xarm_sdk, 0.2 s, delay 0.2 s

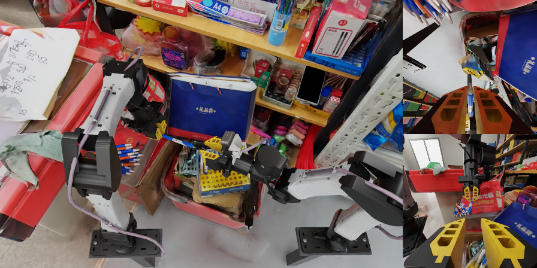R 219 69 197, 44 90 -2, 90 -44 0, 25. L 285 208 172, -16 -35 -92, 88 -47 3, 8. Camera -158 87 959, 49 0 -87, -1 -100 0
right.set_servo_cartesian([219.4, 69.2, 197.0, -168.1, -89.0, 52.3])
right.set_gripper_position(224)
left.set_servo_cartesian([284.7, 207.9, 172.0, 178.4, 22.7, 61.2])
left.set_gripper_position(72)

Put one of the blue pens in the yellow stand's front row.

right.set_servo_cartesian([219.7, 68.9, 196.8, -168.1, -89.0, 52.3])
right.set_gripper_position(220)
left.set_servo_cartesian([286.3, 206.6, 164.4, 180.8, 24.5, 64.7])
left.set_gripper_position(14)
